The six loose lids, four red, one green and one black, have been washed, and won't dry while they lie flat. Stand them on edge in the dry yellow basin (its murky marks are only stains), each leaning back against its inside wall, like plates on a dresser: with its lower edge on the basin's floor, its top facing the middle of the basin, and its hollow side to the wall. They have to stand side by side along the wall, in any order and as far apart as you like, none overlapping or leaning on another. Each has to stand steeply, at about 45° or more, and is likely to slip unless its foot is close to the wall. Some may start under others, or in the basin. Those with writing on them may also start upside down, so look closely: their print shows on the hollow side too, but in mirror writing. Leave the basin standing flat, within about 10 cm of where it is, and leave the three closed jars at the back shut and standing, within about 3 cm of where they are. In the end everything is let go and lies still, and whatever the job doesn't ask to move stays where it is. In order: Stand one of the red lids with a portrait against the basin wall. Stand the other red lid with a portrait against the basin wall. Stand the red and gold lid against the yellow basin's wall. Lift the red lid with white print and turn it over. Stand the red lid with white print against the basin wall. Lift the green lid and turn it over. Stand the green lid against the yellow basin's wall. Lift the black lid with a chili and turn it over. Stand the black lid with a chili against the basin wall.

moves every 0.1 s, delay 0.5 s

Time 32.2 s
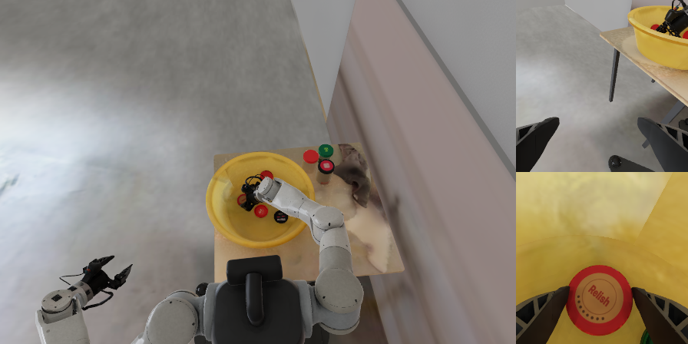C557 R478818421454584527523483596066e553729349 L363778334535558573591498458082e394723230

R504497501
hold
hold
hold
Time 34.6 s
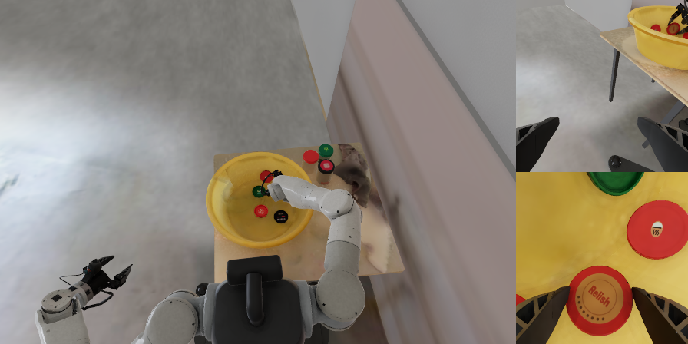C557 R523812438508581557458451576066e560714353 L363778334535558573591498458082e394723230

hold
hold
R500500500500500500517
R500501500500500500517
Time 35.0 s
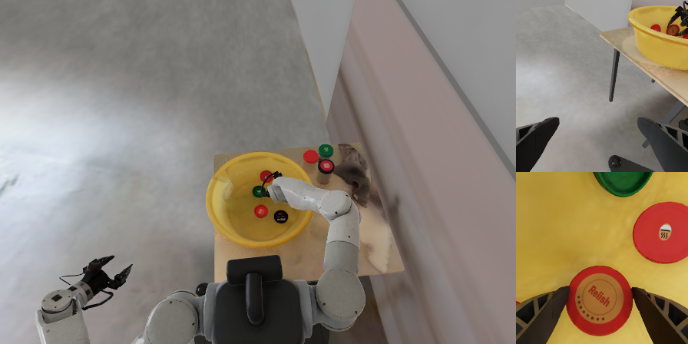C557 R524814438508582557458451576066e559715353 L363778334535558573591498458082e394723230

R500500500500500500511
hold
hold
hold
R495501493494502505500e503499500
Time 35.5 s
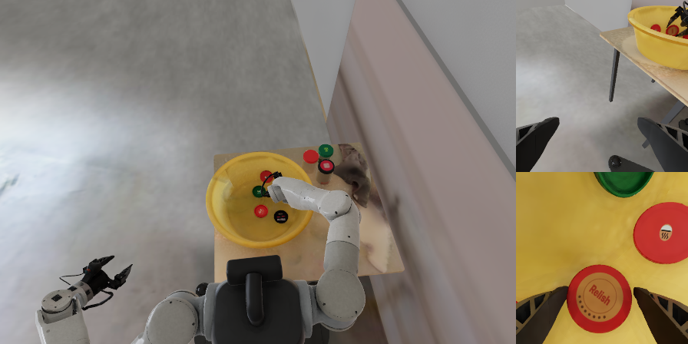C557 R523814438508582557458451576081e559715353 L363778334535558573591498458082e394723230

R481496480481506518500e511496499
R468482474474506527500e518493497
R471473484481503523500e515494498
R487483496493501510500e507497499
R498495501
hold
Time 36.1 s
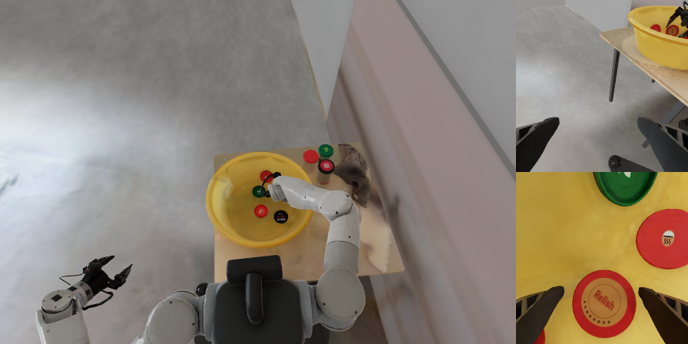C557 R519815432499590545466458584082e561715353 L363778334535558573591498458082e394723230

hold
hold
R495505491495501504500e502505499
R483516470484503515500e505517495
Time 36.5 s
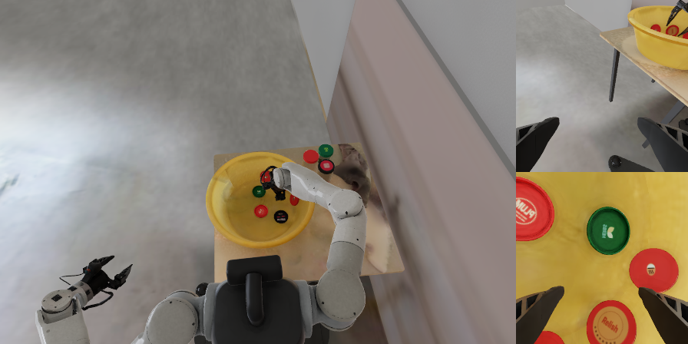C557 R512808428481593530476466591082e565714352 L363778334535558573591498458082e394723230

R472522450474504526500e508530490
R472517446471504530500e510536486
R478507456476504529500e509534486
R489502476485504520500e507523489
R498501491494502508500e502510495
hold
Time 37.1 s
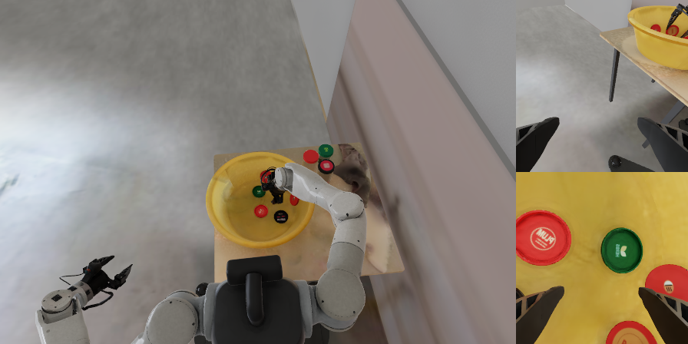C557 R504813417462592512484481597082e566719350 L363778334535558573591498458082e394723230

hold
hold
hold
R497508500e494505500
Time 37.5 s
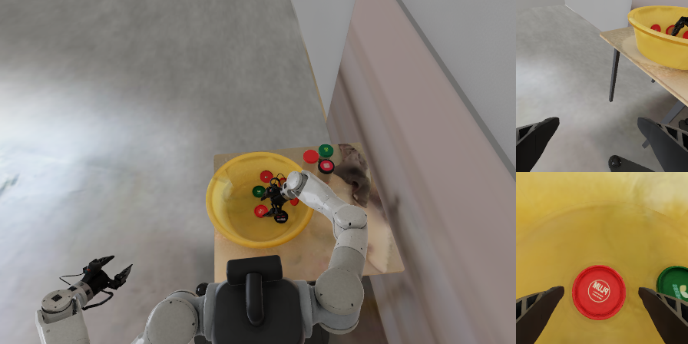C557 R498814405437577494491500600082e569728346 L363778334535558573591498458082e394723230

R492522499e484512500
R491525497e481513500
R497515497e491507499
R501505500
hold
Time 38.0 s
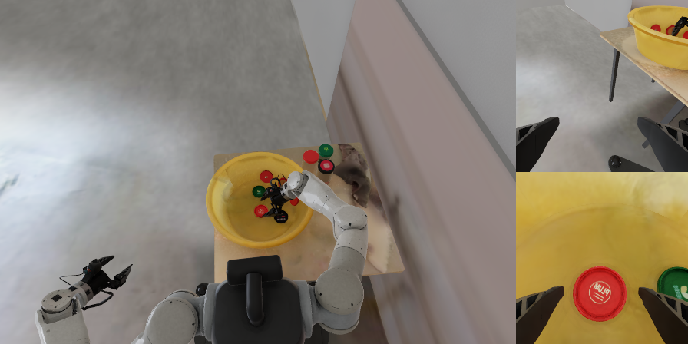C557 R497814405436577494491500600082e568729346 L363778334535558573591498458082e394723230

hold
hold
hold
R500500500500500500493
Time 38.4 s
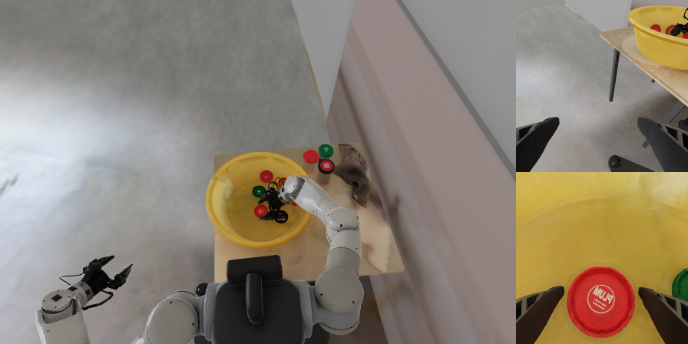C557 R495821405436577494491500600082e563732346 L363778334535558573591498458082e394723230

R500501500500500500493
R500501500500500500486
R500500500500500500486
R500500500500500500486
R500500500500500500486
R500500500500500500486
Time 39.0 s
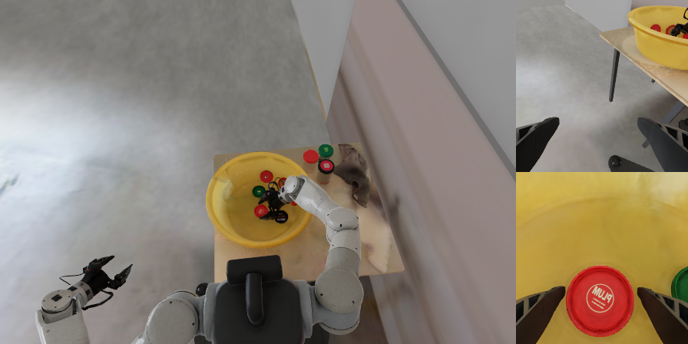C557 R495821405436577494491500600076e563733346 L363778334535558573591498458082e394723230

R500500500500500500493
R498499501502499499493e500498501
R494496506508495495493e499491505
R490491514517489489490e496481510
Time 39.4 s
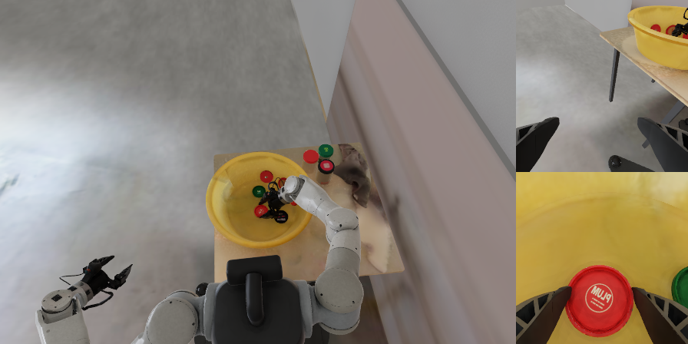C557 R495821405436577494491500600066e563733346 L363778334535558573591498458082e394723230

R485485521525484485490e493472513
R481476524531479483490e492464515
R479468525537475483490e492457514
R478461523540472485490e493451512
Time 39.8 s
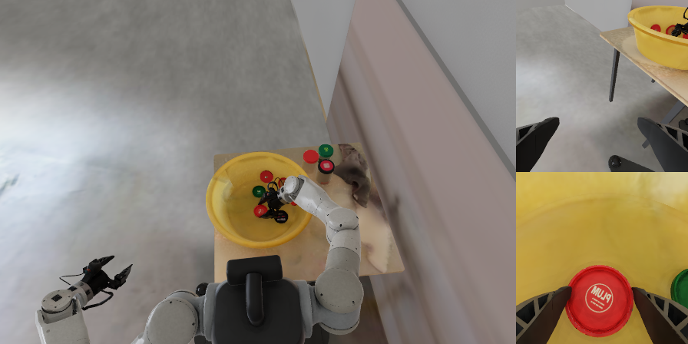C557 R494821406438579496488495599066e562730347 L363778334535558573591498458082e394723230

R479456514540469486490e493447509
R482455504539467488490e494446505
R485458491535466490490e495447500
R491464480528467492490e496450497
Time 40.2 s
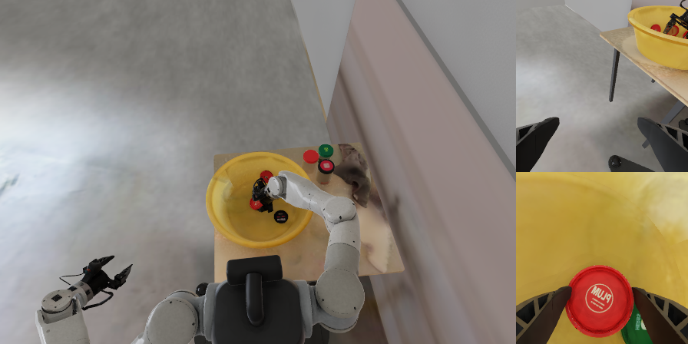C557 R487812417458588521457461581066e560717351 L363778334535558573591498458082e394723230

R497471473522470494490e497455494
R504479471516476495490e498462492
R506486474510482496490e499472493
R505491484506490498490e499483495
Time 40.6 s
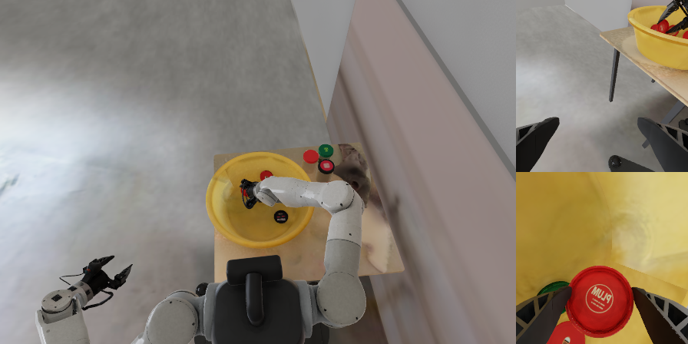C557 R478794420456576549422441521066e558697354 L363778334535558573591498458082e394723230

R503496495502497499490e499493498
hold
hold
R501499502
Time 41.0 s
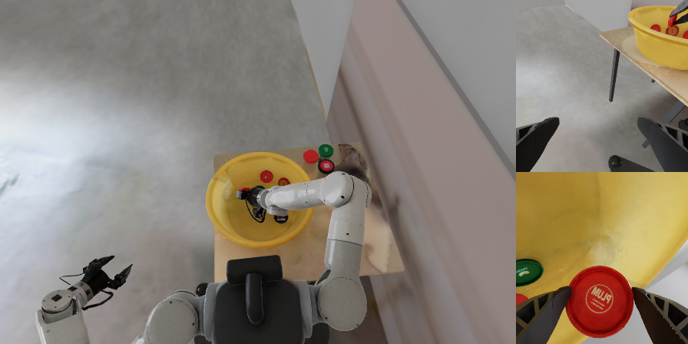C557 R477785408443567547418448476066e556683352 L363778334535558573591498458082e394723230

R501499502
hold
hold
hold
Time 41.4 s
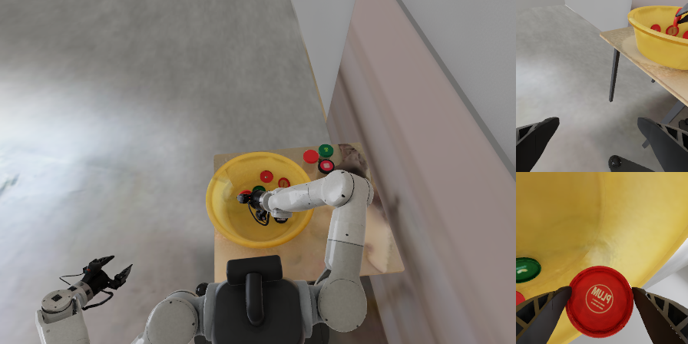C557 R478784407442567547419449473066e556680351 L363778334535558573591498458082e394723230

R499496502504497500490e498497499
R496487506512491500490e492492498
R493475508521482500490e485485496
R491467501527473499490e480479494
R493466490529467497490e478477491
R499470477526464495490e477476490
R506478469521465494490e479478489
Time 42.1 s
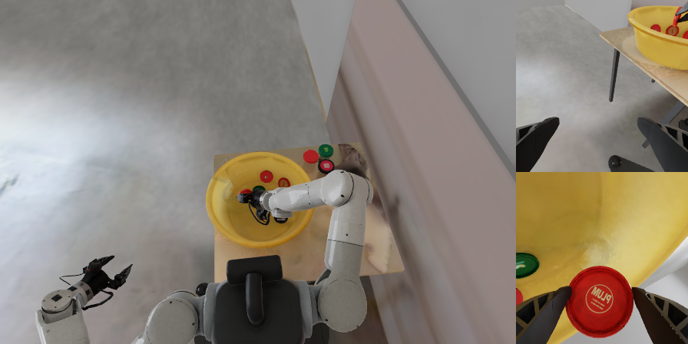C557 R477782408439563549421451464066e554677351 L363778334535558573591498458082e394723230

R511487471515471493490e483483490
R511494481508482495490e490490493
R506497494503493498490e496496497
hold
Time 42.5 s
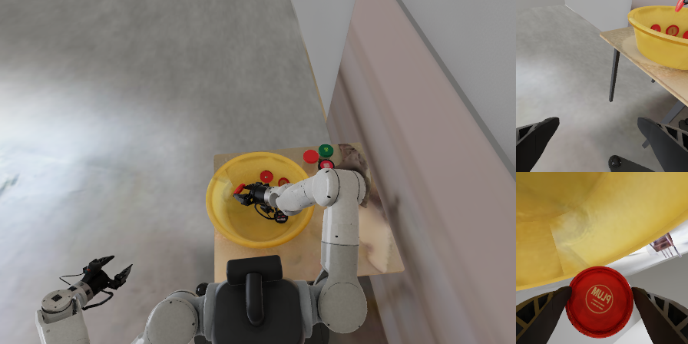C557 R472768403420548536450478416066e546670348 L363778334535558573591498458082e394723230

hold
hold
hold
L501499503501500499500e500501500
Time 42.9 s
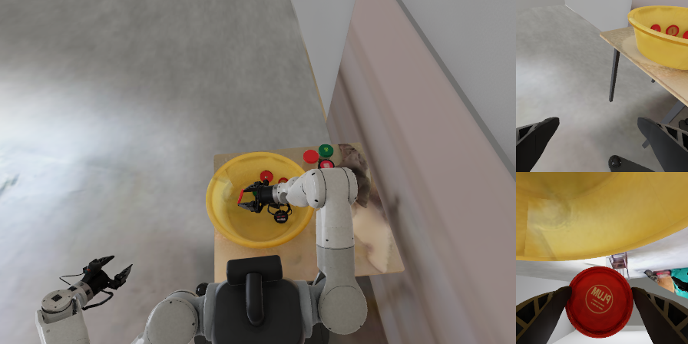C557 R475764394415550518475493403066e541665346 L363778334535558573591498458082e394723230

L503498510503498497500e500504502
L506496519505496495500e499507504
L510493528508495492500e499510506
L513490537510494489500e498514509
L515488543510492486500e498517512
L517485547511491484500e498518514
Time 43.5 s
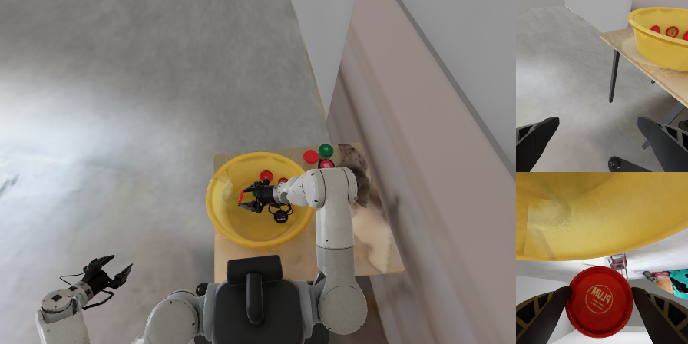C557 R475764394415550518476494403066e541665346 L364778336535556575591497459082e394724230

L519484549511491481500e498519516
L521485550509491479500e497520519
L524486551507492477500e497520522
L529486551505493475500e496519524
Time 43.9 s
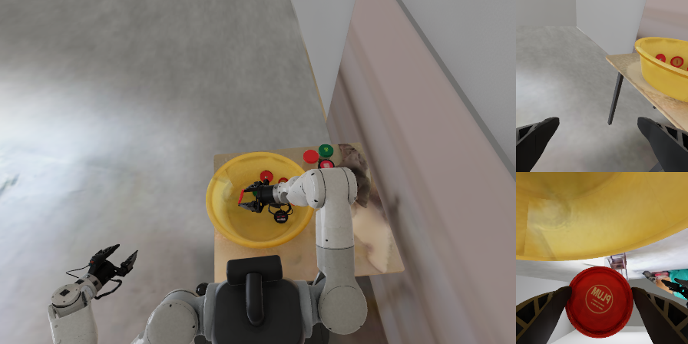C557 R475764394415550518476494403066e541665346 L369774350534540585594486469082e393729234

L533488549502495474500e496518526
L539491547499498474500e496517528
L544493545496500475500e496515530
L552494541494503476500e496512531
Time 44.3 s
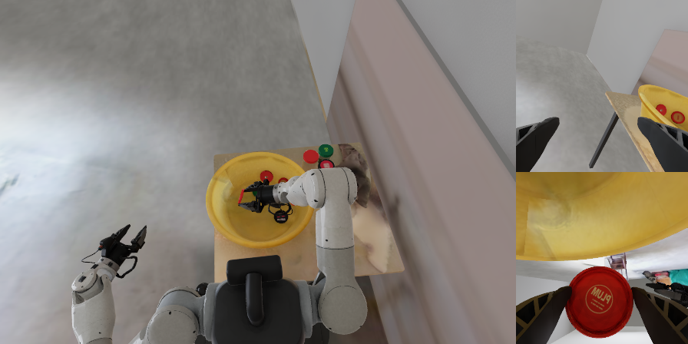C557 R475764394415550518476494403066e541665346 L378768371530518594589460479082e393737241

L559495536492506477500e496510531
L564497530490508479500e496507531
L568497522488510482500e496505531
L570496514487513485500e496503529
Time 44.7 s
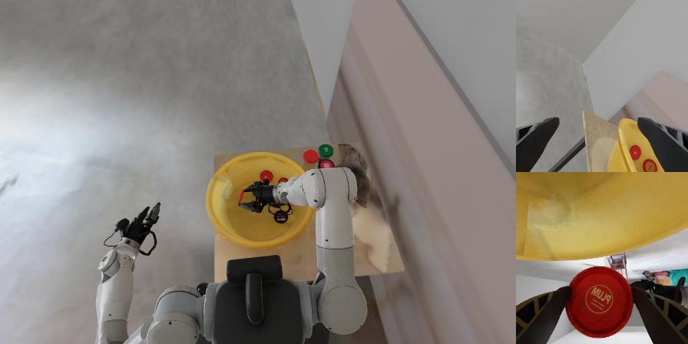C557 R475764394415550518476494403066e541665346 L393765390530510595567427487082e392744253

L569495507488514487500e496500529
L565496501488514490500e496499527
L561497494488515492500e497498524
L554495490489515494500e497496522
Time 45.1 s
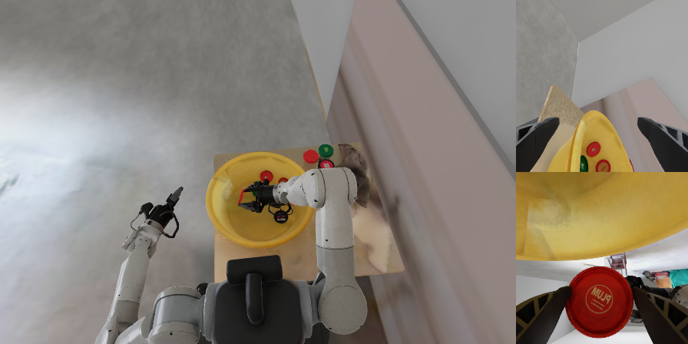C557 R475764394415550518476494403066e541665346 L420764402543514589539408496082e391748266

L546496488490513496500e497496519
L538497487492511498500e498496515
L531498487494510499500e498496512
L521498490496507499500e498497509
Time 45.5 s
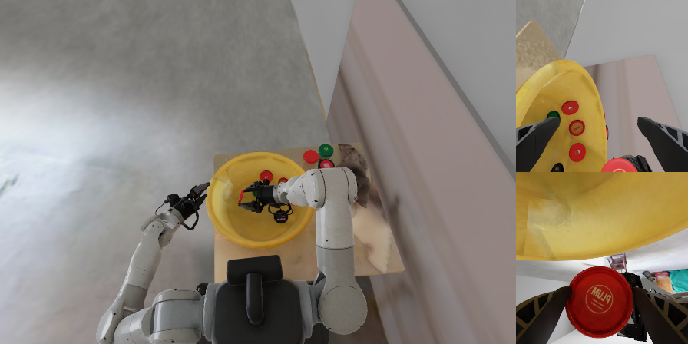C557 R475764394415550518476494403066e541665346 L448763402563522574524403508082e390748277

L511499494498504500500e499498504
L505500497e499499502
L501499499
hold
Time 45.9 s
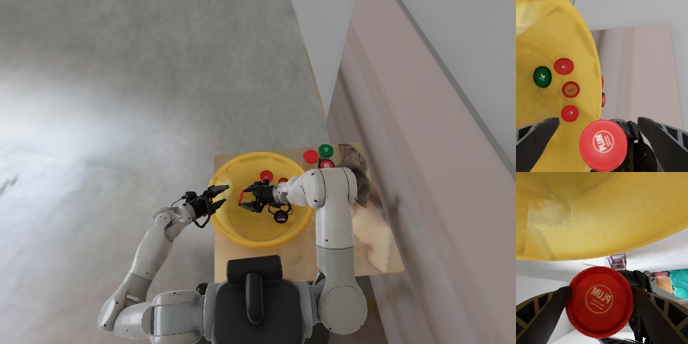C557 R475764394415550518476494403066e541665346 L464762396576528559522404517082e389747283

hold
hold
L509502501e504504502
L526506501e511512507
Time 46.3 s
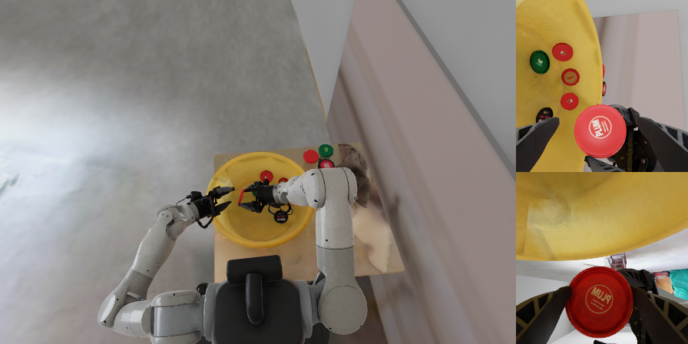C557 R475764394415550518476494403066e541665346 L467762394578529556523404518082e389747286

L532506500e513514507
L518502499e507507504
L503500500
hold
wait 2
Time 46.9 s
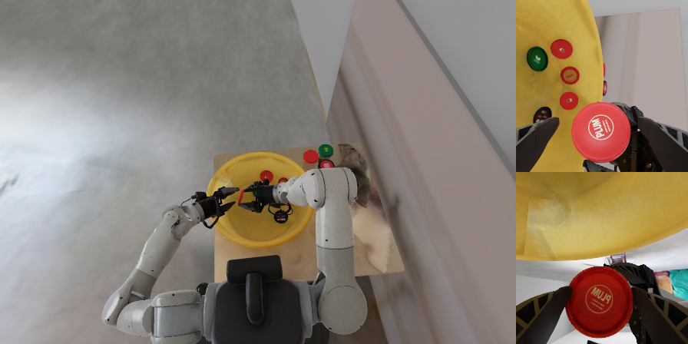C557 R475764394415550518476494403066e541665346 L475764394578530556523404518082e391748287

L500500500500500500493
L501500500500500500493
L501500500500500500486
L500500500500500500486
L500500500500500500486
L501500500500500500486
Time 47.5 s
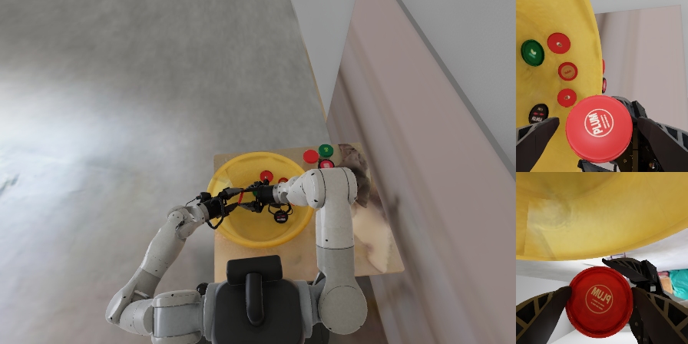C557 R475764394415550518476494403066e541665346 L476764394578529556523404518080e393750287

L501500500500500500486
L500500500500500500493
R500500499500501500518 L500500500500500500493
R500500499500501500518 L501500500500500500493
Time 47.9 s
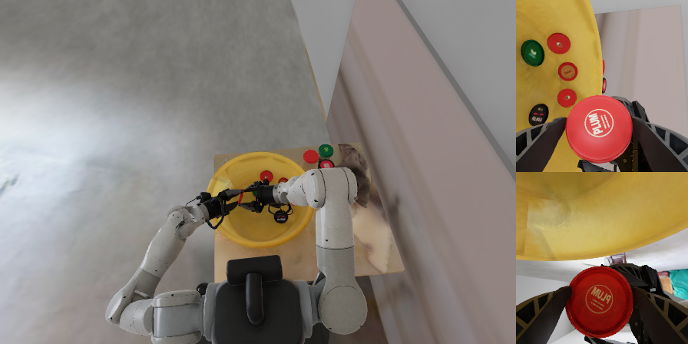C557 R475764394415550518476494403066e541665346 L476764394578529556523404518066e393750287

R500501500500500500512
hold
hold
hold
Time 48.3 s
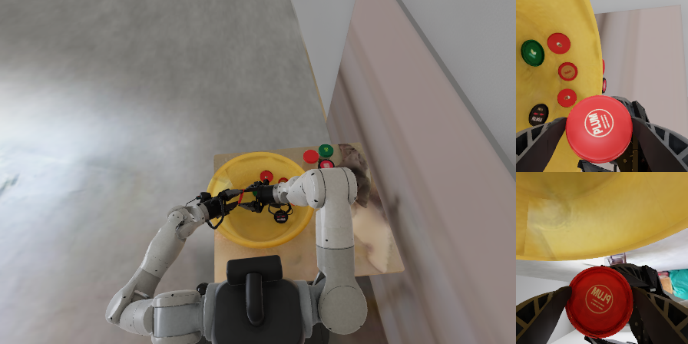C557 R475764394415550518475494403071e541665346 L476764394578529556523404518065e393750287

hold
hold
hold
hold
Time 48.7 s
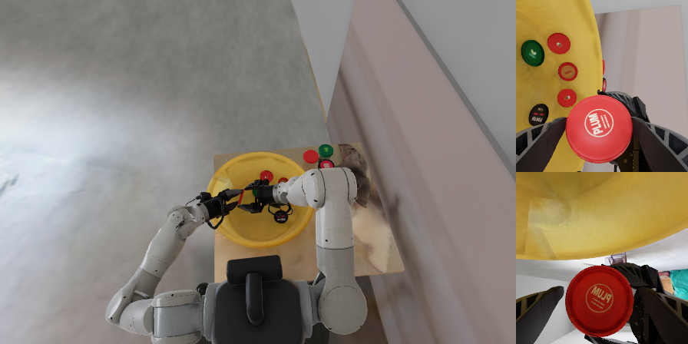C557 R475764394415550519475494403082e541664345 L476764394578529556523404518065e393750287

R510497499500500499500e504495497
R534490496502500497500e514484490
R562479490503500495500e527470480
R579471479502501494500e536462469
R580466466501502497500e541461460
R567466454499502501500e543466456
R548470449498502504500e539474456
R529475455499502506500e531482462
